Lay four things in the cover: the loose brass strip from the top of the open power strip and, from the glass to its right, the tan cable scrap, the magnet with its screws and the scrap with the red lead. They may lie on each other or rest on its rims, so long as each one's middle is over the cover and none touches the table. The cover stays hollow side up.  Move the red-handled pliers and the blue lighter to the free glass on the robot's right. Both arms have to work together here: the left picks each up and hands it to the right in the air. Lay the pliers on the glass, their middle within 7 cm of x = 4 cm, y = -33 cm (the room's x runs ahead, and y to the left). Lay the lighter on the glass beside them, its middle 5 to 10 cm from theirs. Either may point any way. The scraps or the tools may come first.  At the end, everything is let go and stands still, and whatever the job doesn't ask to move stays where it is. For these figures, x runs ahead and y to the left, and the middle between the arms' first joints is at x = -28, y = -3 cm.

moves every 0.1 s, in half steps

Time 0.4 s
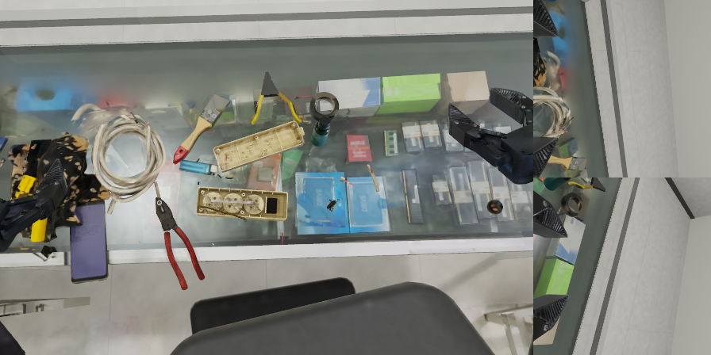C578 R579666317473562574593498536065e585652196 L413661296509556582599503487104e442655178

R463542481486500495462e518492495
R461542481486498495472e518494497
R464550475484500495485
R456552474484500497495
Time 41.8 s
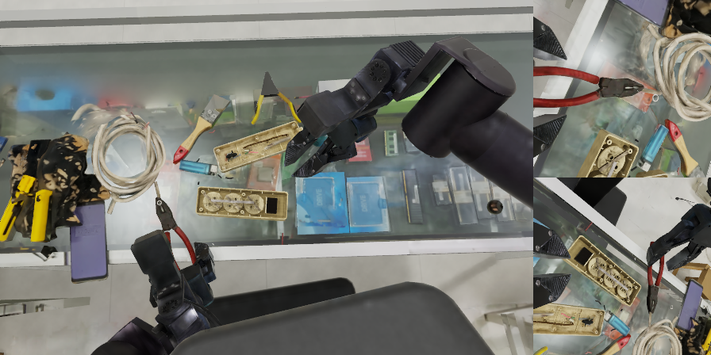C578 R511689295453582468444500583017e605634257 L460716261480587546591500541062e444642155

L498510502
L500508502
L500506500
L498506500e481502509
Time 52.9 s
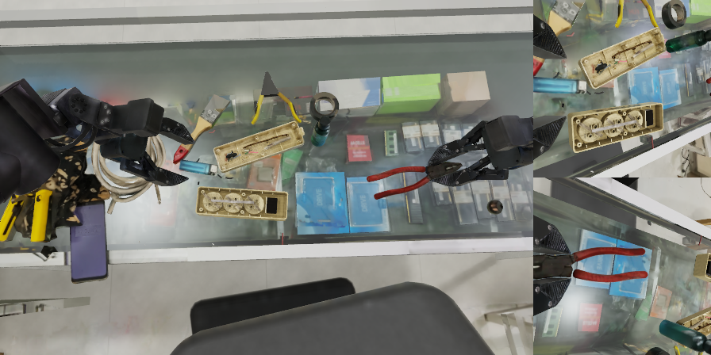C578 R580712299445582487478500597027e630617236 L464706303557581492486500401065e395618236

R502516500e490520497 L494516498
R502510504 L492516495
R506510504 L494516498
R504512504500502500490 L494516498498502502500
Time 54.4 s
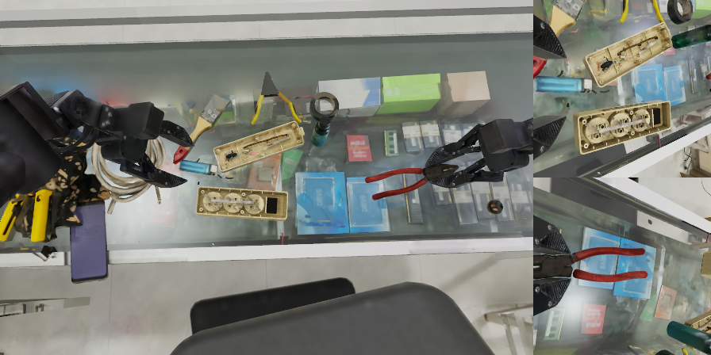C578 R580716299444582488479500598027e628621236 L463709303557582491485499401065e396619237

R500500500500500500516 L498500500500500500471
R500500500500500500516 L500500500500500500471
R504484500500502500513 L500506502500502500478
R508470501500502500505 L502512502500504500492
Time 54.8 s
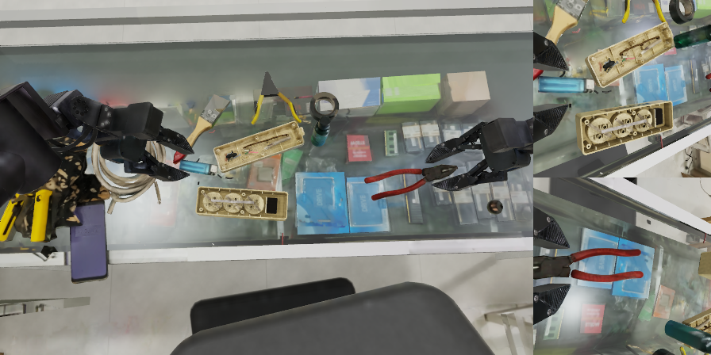C578 R581714299444582488479500598041e629619236 L462710303557582490484499401038e396619237

R512458503 L504516502
R510458501 L506516502
R510464501 L504514500
R508472501 L504510500500502498500
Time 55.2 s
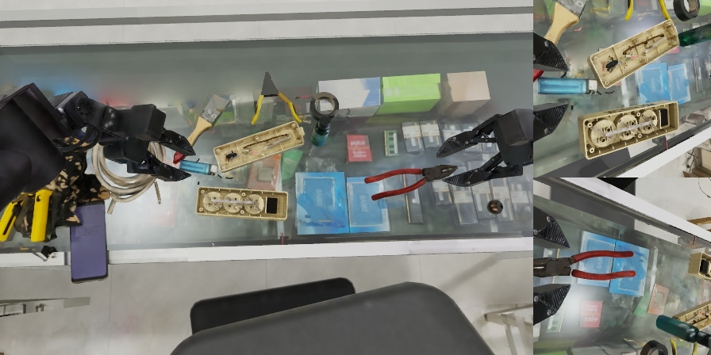C578 R583706300444582488479500598041e632613235 L463713303557582490483499401037e398621238

R504482500 L504506500
R504486500 L504506500
R504486500 L504506500
R504486502 L502506500
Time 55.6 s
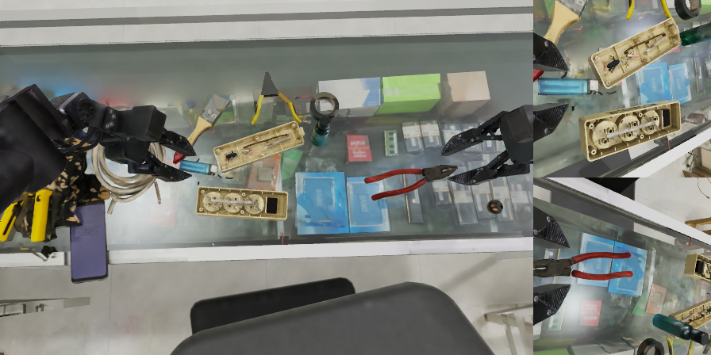C578 R583703300444582488479500598041e634610235 L463714303557582489483499401037e399622239

R502488502 L502506500
R502488502 L504504500
R504488502 L504504500
R504488502 L504504500
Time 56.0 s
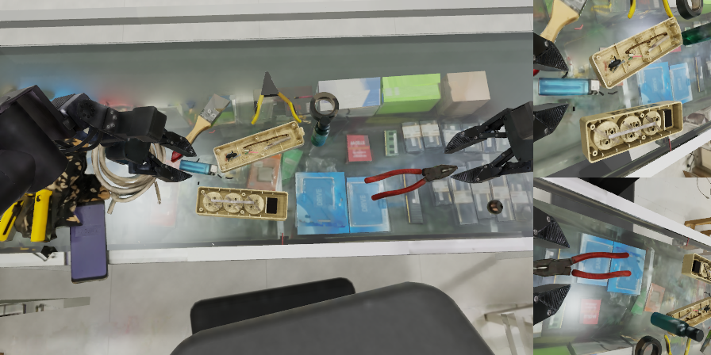C578 R584700300444582488479500598041e634608235 L463715303557582489483499401037e400622239

R502492500 L504504500
hold
hold
hold
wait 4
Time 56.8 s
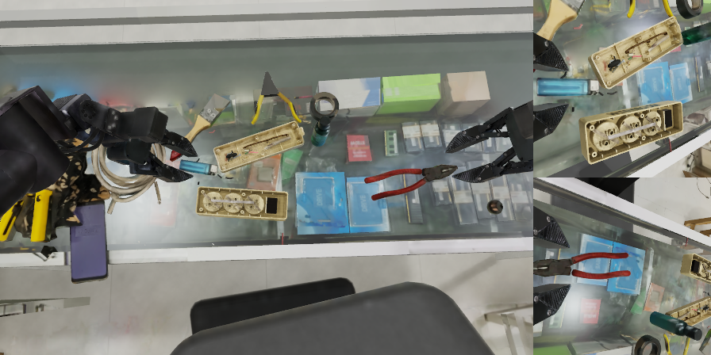C578 R584699300444582488479500598041e635607235 L463716303557581489483499402037e400622239

L500500500500502500470
L500500500500502500470
L500498500500500500478
L498498500500500500488
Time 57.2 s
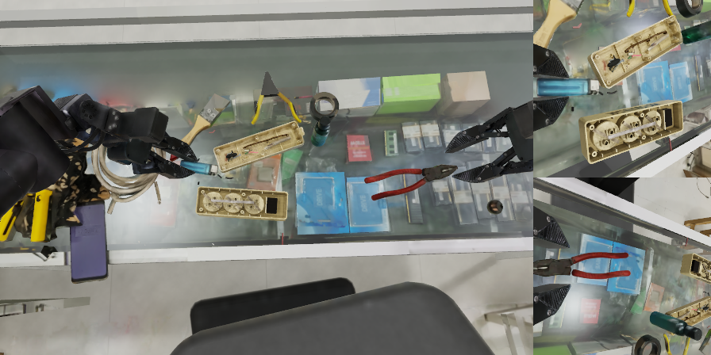C578 R584699300444582488479500598041e635607235 L463716303557581489482499402021e400623239

L498498500500500500488
L500498502500500500487
hold
hold
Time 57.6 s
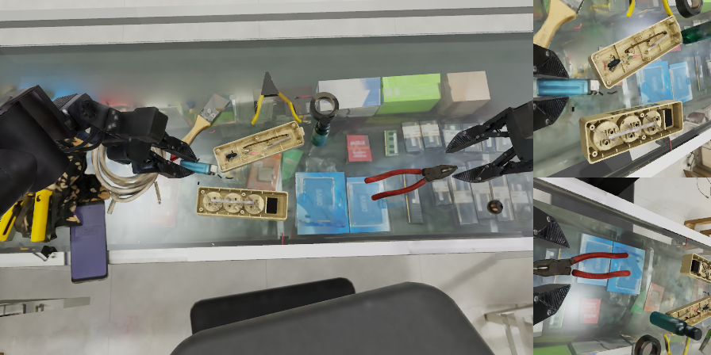C578 R584699300444582488479500598041e635606235 L463715303557581489482499402021e400622239

hold
R482498499 L500488500
R462494497500504500500 L500474500
R441490491500506500500 L500458502
R433488489500506500500 L500448504
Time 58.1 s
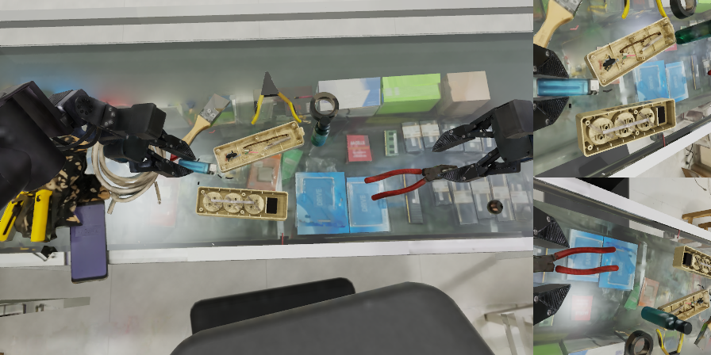C578 R576698300444582491484500599041e636605235 L463710303557581488482498402021e398620238

R441488487500504500500 L502452504
R441490489498504500500 L512452501
R433488491498506500500 L522448496502496500490
R422484492500506502500 L526444496
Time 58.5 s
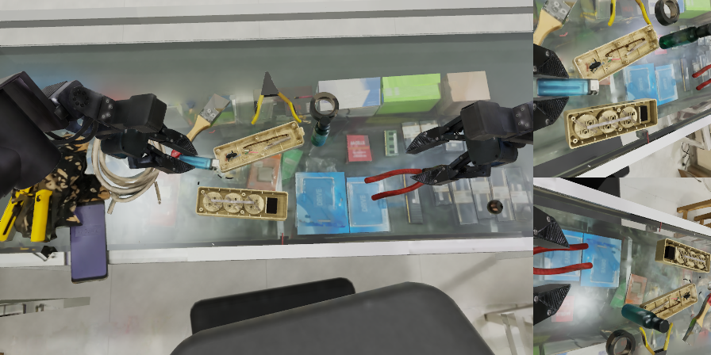C578 R563696298444583493489501599041e636604235 L466701302557582489484499401021e394616237

R423486488500506502500 L539460493502496500490
R423486488500506502500 L551476490500494500490
R423486488500506502500 L560482483500494498490e504514494
R424486492502506502500 L562490483502494498490e508520495
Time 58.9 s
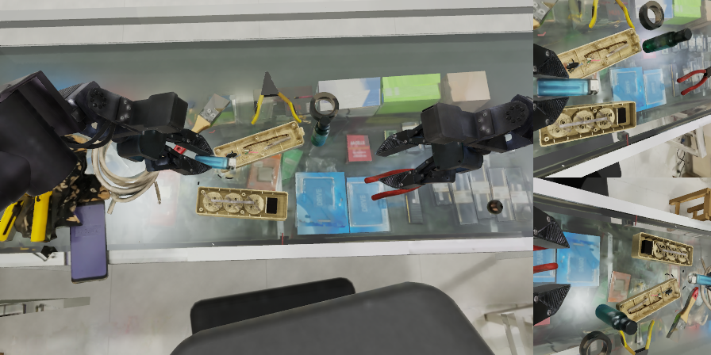C578 R549694297443582496494501600041e634609235 L475696300557582493489499401021e394616236

R422486492502506502500e478552498 L566498481500494498490
R423484490500506502500e474558502 L566500479500494498490
R420484492500506502500 L566494483500494498490
R420486496502506502500 L564494481
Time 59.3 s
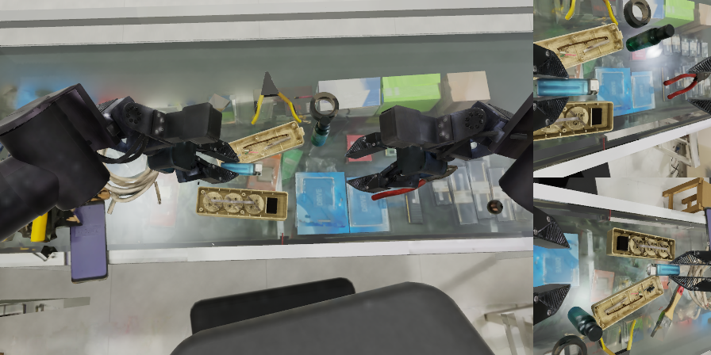C578 R535692295444583499500501600041e628620236 L487696297557582496494499400021e397620237

R418488493502506502500 L566492483500496498490
R426492494 L557488486
R434494497 L549484490
R448498500 L537484495500498498490
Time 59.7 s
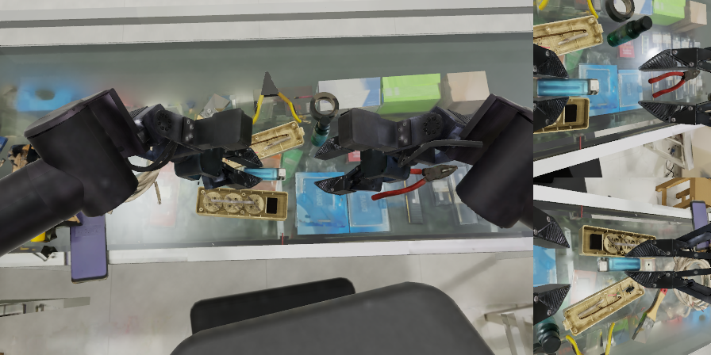C578 R522691294443582501503500600041e621628240 L497695295557582497496499400021e400622240

R458498499500500502500 L530484496e514516503
R468500499 L524488498e512514501
R474500500 L522490498
R478502500 L516490499
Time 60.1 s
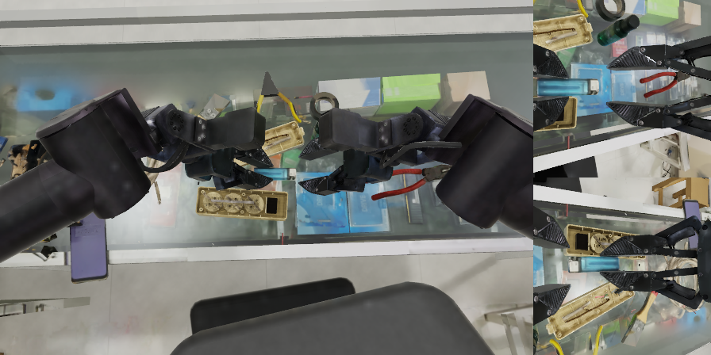C578 R516691294443582501503501600041e617632243 L501693294558582497497498400021e402624241

R482504501 L512490501
R484504501 L510490501
R486502501 L510490501
R486502501 L512490501
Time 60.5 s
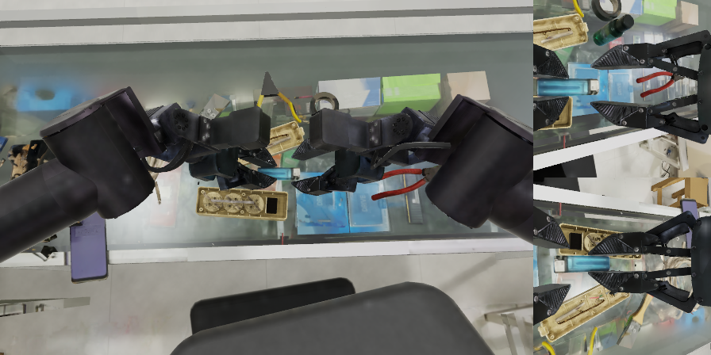C578 R513691294443582501503501600041e615634244 L502692294558582497497498400021e403624242

R488504501 L512490501
R490504501 L510492501
R494502502 L506494502
L502496502
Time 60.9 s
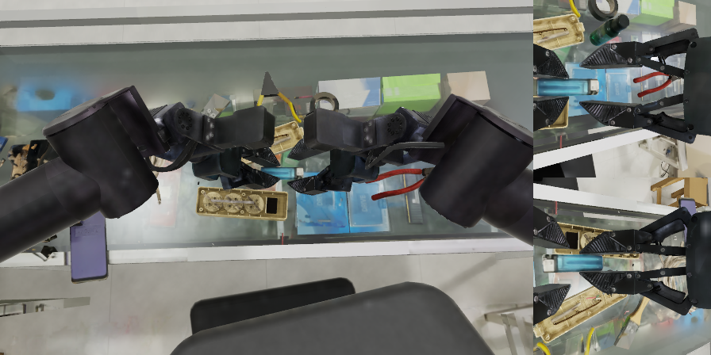C578 R511691294443582501503501600041e613634245 L503691294558582497497499400021e404624242

L502496502
L502496502
L502496502
hold
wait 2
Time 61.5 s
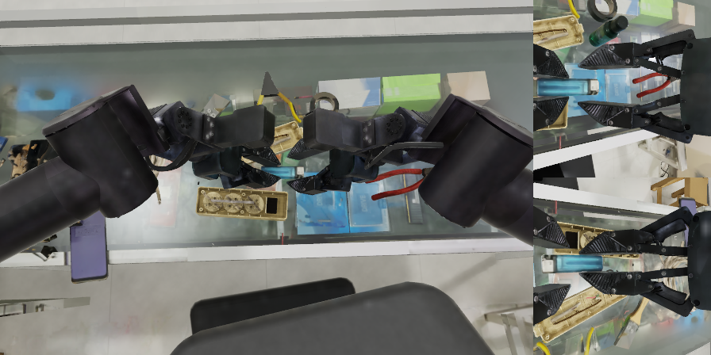C578 R511691295443582501503500600041e613634245 L504691294558581497497499400021e404624242

R496500496500500500465
R495500492500500500465
R494498494500500500474
R496498496500500500487
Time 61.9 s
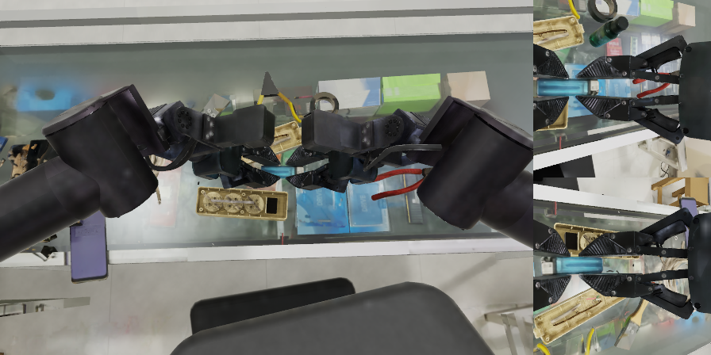C578 R511691294443582502503500600021e613635245 L503691295558582497497499400021e404624242

R496498496500500500487
R496498498500500502487
R496500498
R496498498
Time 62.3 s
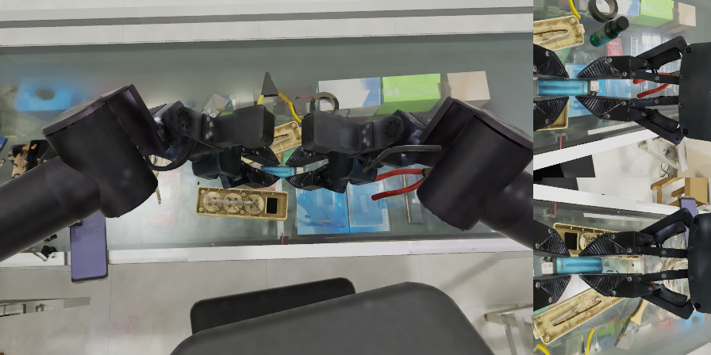C578 R511691294443582502504500600021e613635245 L503691294558582497497499400021e404624242

R498498498
hold
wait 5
L500500500502500500518
L500500500502500500518
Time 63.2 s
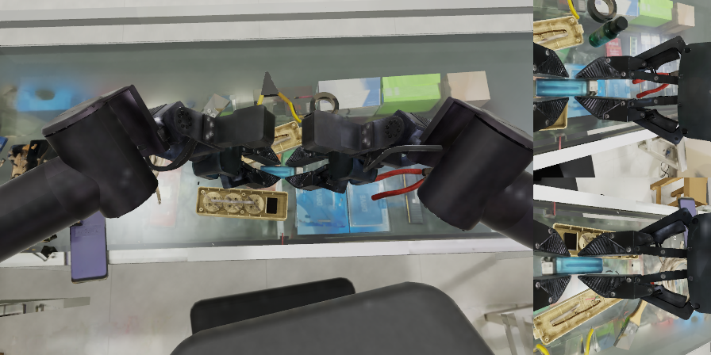C578 R511691294443582502504500600021e613635245 L504690295558581498497499400022e404624242

L492490499500500500514
R504504502 L480484500498498502506
R523506510 L464468503
R541508515502498498490 L454460504
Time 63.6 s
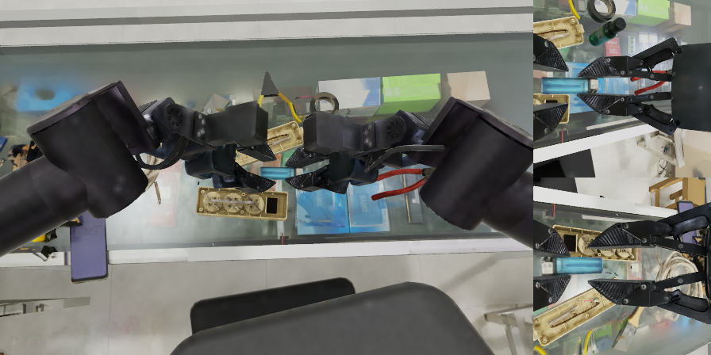C578 R512691294442581501502500600021e615634244 L501685294558581496496498400037e401622241

R562510525 L441464505
R572512526500500498490 L436468501
R570512526 L440476501
R570512526498500498490 L446482502
